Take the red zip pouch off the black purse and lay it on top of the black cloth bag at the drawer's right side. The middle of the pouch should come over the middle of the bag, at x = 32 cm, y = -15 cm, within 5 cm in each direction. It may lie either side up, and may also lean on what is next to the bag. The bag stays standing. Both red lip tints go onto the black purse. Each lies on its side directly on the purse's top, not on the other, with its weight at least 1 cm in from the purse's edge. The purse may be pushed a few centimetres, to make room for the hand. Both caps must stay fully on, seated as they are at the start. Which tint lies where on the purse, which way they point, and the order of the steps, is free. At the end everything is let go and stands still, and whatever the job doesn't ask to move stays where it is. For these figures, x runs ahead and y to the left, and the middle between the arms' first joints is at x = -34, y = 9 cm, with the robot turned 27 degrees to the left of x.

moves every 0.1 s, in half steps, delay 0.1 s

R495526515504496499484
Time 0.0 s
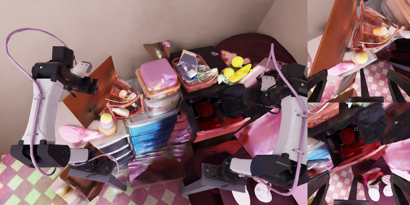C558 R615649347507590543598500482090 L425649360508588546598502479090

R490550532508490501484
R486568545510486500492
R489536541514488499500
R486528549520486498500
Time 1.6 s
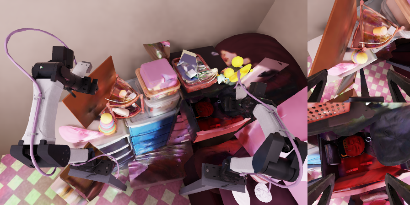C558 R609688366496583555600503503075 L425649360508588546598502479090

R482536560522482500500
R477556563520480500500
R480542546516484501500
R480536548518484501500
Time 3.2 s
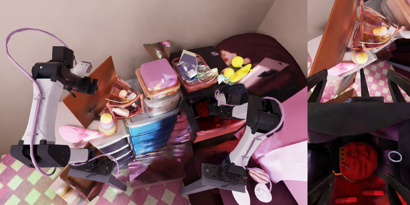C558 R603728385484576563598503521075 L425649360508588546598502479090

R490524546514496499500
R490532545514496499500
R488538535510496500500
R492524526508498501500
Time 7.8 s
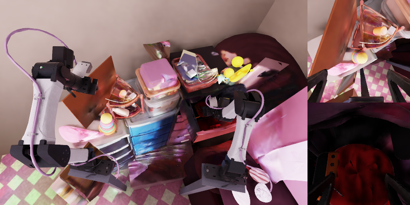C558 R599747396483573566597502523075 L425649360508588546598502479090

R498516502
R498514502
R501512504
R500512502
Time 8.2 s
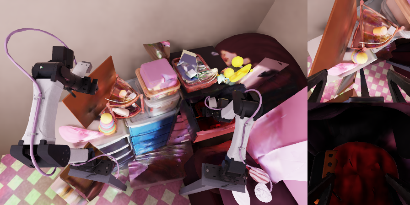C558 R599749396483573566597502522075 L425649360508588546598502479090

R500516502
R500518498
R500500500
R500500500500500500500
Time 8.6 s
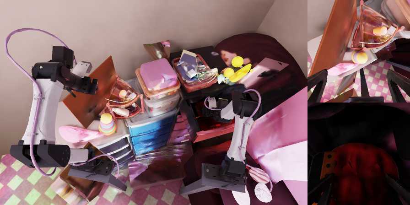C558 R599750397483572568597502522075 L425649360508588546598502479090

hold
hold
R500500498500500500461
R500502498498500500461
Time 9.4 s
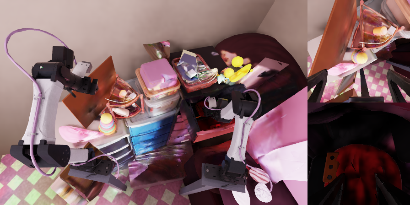C558 R599750397484571569597501522044 L425649360508588546598502479090

R502476477
R503446463
R507410436494500501490
R510374431496498499490
R520344452502502500490
R524340465504506499490
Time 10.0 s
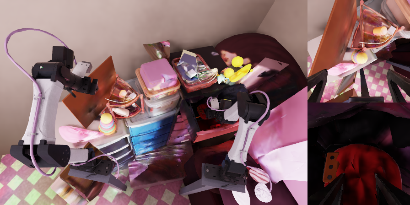C558 R599739387484574565598502521043 L425649360508588546598502479090

R523350471500510500490
R523366467494514501490
R527374467490520502490
R534368474490524502490
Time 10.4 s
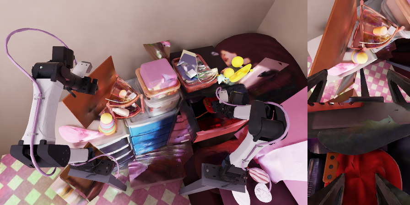C558 R603713386488571569599500516043 L425649360508588546598502479090

R563374491492528501490
R587388501494532503490
R601432506492530503490
R594470505492526503490
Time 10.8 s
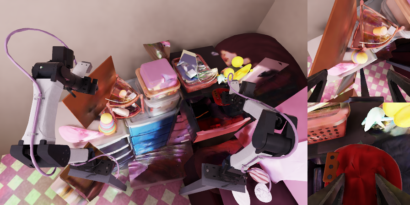C558 R613694387498571570600501503043 L425649360508588546598502479090

R585494511492520503490
R558504508494514501490
R559498514496512501490
R560488518502512500490
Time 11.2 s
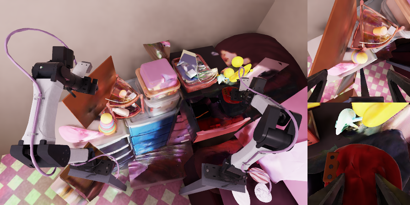C558 R626694389505575566600502491043 L425649360508588546598502479090

R567482524504512499490
R562484519504512499490
R550484515504510499490
R533490514504506499490
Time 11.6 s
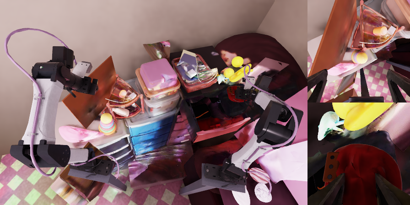C558 R634695392508575566599502485043 L425649360508588546598502479090

R526494511504504497490
R522498510
R524494512506504497490
R525488516508504497490
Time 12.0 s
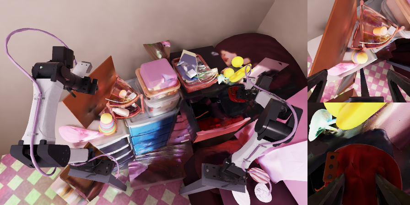C558 R637698393509576564599503483043 L425649360508588546598502479090

R526484518509504496490
R528482519509504494490
R525484516509504494490
R523482512508504497490
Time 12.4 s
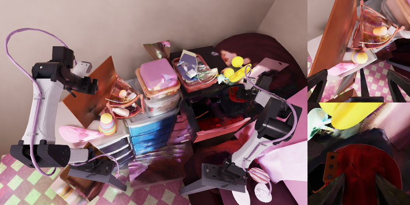C558 R639699394509576564598503482043 L425649360508588546598502479090

R518482507508504497490
R518482507506504497490
R517482505506504497490
R515482505506502497490
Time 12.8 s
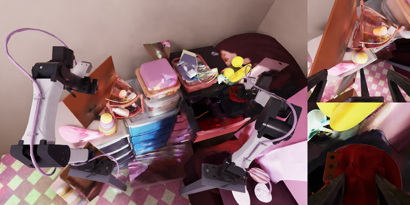C558 R639699394510576565598503482043 L425649360508588546598502479090

R515482505506502497490
R515482505506502497490
R515482505506502497490
R515482505506502497490
R513482506506502497490
R509484506506500497490
R503488506
R501490506
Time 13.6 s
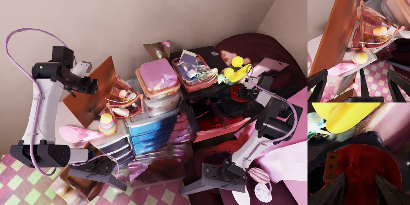C558 R641698395511575565598502480043 L425649360508588546598502479090

R501490504
R501490504
R499490504
R501490504
R499490504
R499492504
R499490504
R501490504
R501490504
R499492504
R499492504
R499492504
R499496504
R499502504
R498508502
R498516500
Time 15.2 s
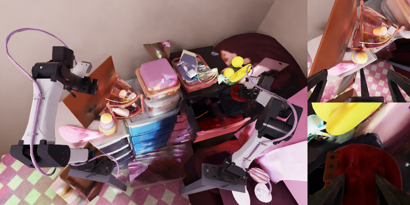C558 R642698395512574566598502480043 L425649360508588546598502479090

R498518498500500500524
R495518495498500500524
R495516493496500501516
R492520489
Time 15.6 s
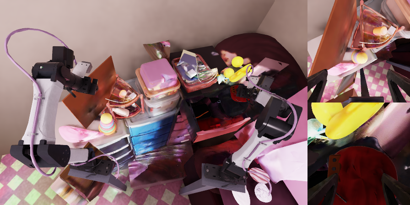C558 R642697397513572568598501480065 L425649360508588546598502479090

R492522487494500503500
R492522487494500503500
R490488479494500503500
R487456472492500503500
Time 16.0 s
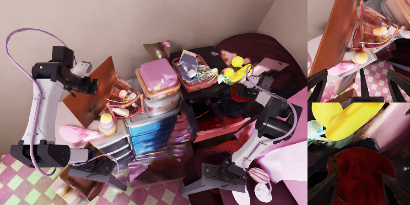C558 R643697397513571569598501480066 L425649360508588546598502479090

R464446456489512506500
R444436447491524508500
R449452454493522507500
R434496449488528512500
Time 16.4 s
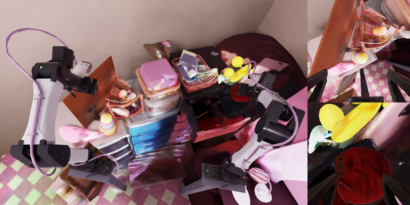C558 R641690394516572567597501476066 L425649360508588546598502479090

R432536439481536518500
R442550439479534516500
R436536440482538513500
R440522440486544513500
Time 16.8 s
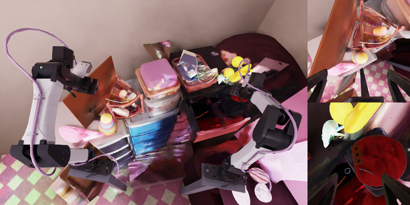C558 R629690389519576562593506463066 L425649360508588546598502479090

R449518442488538510500
R446524439486542511500
R448532434484548511500
R460532438485540509500
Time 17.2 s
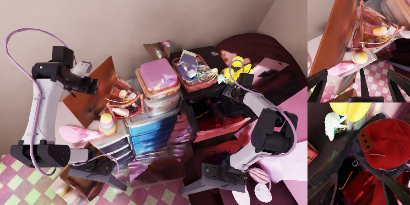C558 R619691385525579556585510448066 L425649360508588546598502479090

R456542437483542509500
R462548434483548509500
R464568435482556511470
R462590436480556512470
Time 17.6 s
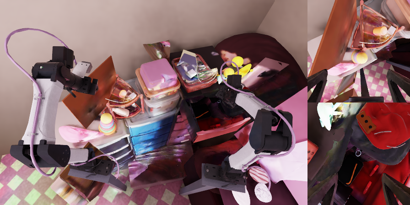C558 R610695381529582549574513434059 L425649360508588546598502479090

R483584442479544508484
R500590445479542506500
R508590452480540504500
R507594458480538504500
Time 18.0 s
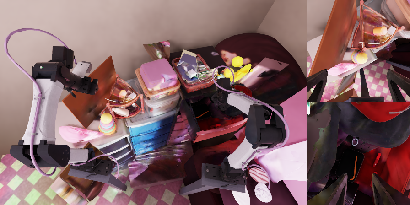C558 R606706378532587538557514419037 L425649360508588546598502479090

R508600464482534503500
R511596472487532504500
R514594477489532504500
R514568477490524500500
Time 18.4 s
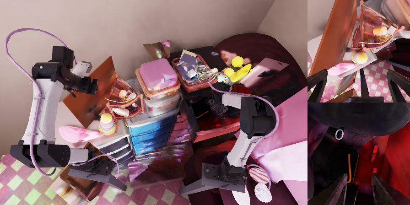C558 R606719376533590528545511411037 L425649360508588546598502479090

R515566481490524500500
R518568485492524501500
R522584486490528502500
R518568476488520500500
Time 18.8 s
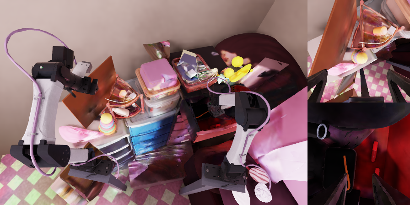C558 R607730376533591523534511407037 L425649360508588546598502479090

R517568472488516500500
R517568472487514498500
R519586472486514499500
R515568469486510499500
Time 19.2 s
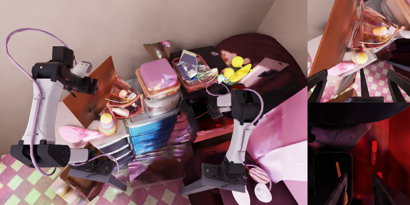C558 R610743376534592517524509403037 L425649360508588546598502479090

R516566463485506497500
R518556466487502496500
R520562464485502495500
R519560460483500495500
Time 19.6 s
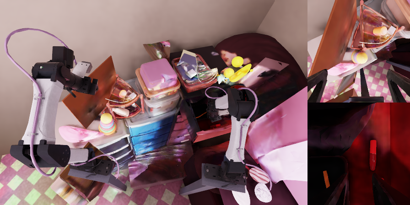C558 R612753375534593514521507402037 L425649360508588546598502479090

R514546463485500495500
R512536467485498495500
R511530470485498495500
R512528467485498495500
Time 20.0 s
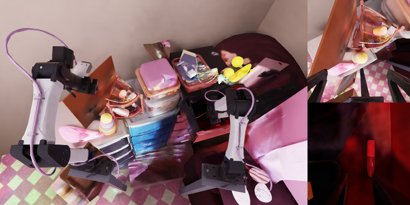C558 R613759373534593512520506402037 L425649360508588546598502479090

R511528461482498493500
R511528459481498493500
R511528459481498493500
R513528459481498493500
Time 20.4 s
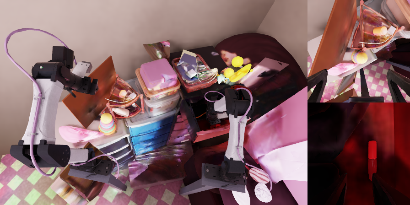C558 R614763374534593512519505402037 L425649360508588546598502479090

R513522457482498493500
R511516459482498493500
R509510460483498495500
R507508460483498495500
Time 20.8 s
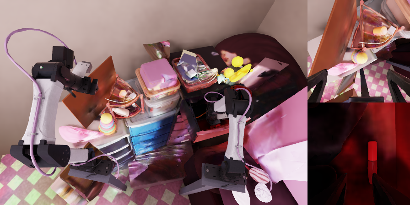C558 R614765374534593511519505402037 L425649360508588546598502479090

R507510458483498495500
R507510458482498493500
R507510458482498493500
R507510460483498495500
R507510458483498495500
R507510458482498493500
R507510458482498493500
R507510458483498495500
R507510458483498495500
R507510458482498493500
R507510458482498493500
R507510458482498493500
R507510458483498495500
R507510458483498495500
R505510460483498495500
R505508460483498495500
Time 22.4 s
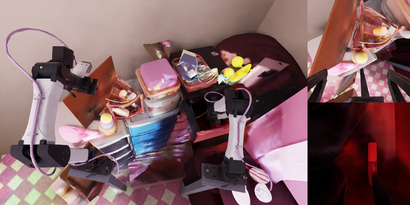C558 R615765374535593511519504402037 L425649360508588546598502479090

R505510460483498495500
R503508461485498497500
R503508463485498497500
R503508463485498497500
R503508463485498497500
R503508463485498497500
R504512457483498497500
R504516455483500497500
R505514459485500497500
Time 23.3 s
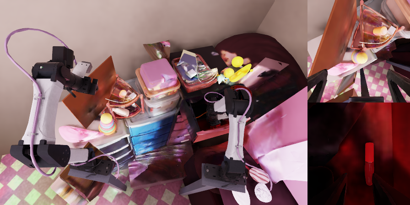C558 R615765372536593509520502402037 L425649360508588546598502479090

R506514464487502498500
R506514466489502498500
R505512469491502497500
R503510471491502497500
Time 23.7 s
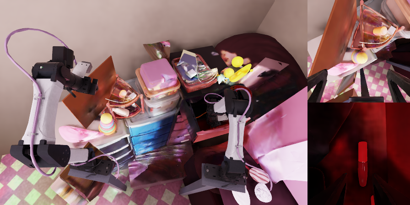C558 R616767369536593506519498402037 L425649360508588546598502479090

R502506479494502499500
R501504486
R501504486
R501504486
R501504486
R501504486
R501504486
R501504486
R501504486
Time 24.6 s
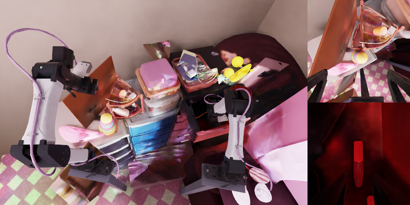C558 R616767368537593504519497402037 L425649360508588546598502479090

R500502490
R501500496
hold
hold
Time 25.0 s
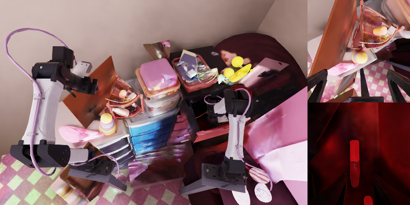C558 R616768366537593502519495402037 L425649360508588546598502479090

R501504504
R500506510502498500500
R500506512
R501508516
R504510520506500499500
R504508522506498499500
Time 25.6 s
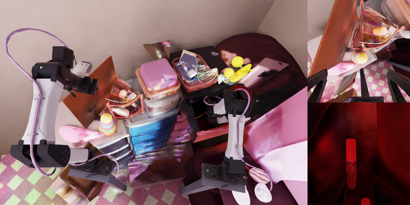C558 R616770365537593501519493402037 L425649360508588546598502479090

R504510520506498501500
R505514515
R503510518
R502510520506498501500
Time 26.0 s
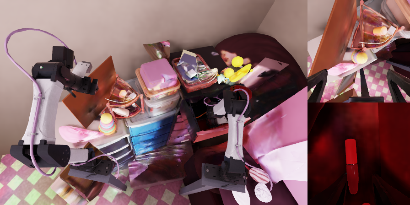C558 R617772365537593501519494402037 L425649360508588546598502479090

R500500500500500500500
R500500500
hold
hold
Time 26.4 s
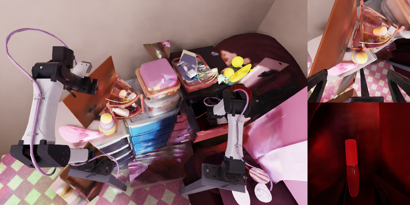C558 R617773365537593501518494402037 L425649360508588546598502479090

R500498500500500500473
R500500500500500500473
R500500500500500500486
R500500500500500500494
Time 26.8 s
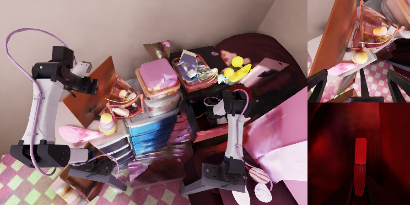C558 R617773365537593501518494402016 L425649360508588546598502479090

R494474513504498501495
R487448527508498501495
R477418543518502501504
R472392558529506501500
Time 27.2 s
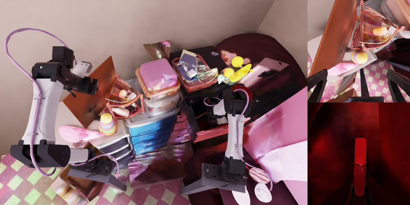C558 R617771365537593501518494402015 L425649360508588546598502479090

R466386573541508503500
R467392579548508506500
R469414577552510507500
R468428581555508510500
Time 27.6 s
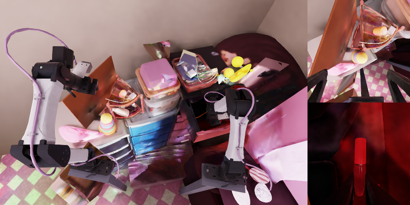C558 R613758371537592513515508401015 L425649360508588546598502479090

R464444592559506512500
R461450598561506513500
R467456589553504511500
R469460587549502512500
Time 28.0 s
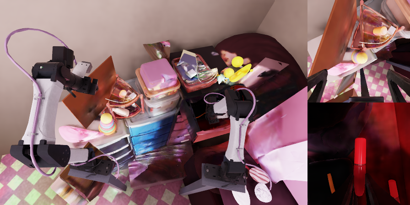C558 R610754377536589528511526404015 L425649360508588546598502479090

R470466581545500510500
R471474574543500511500
R472482560534498510500
R476494545526498510500
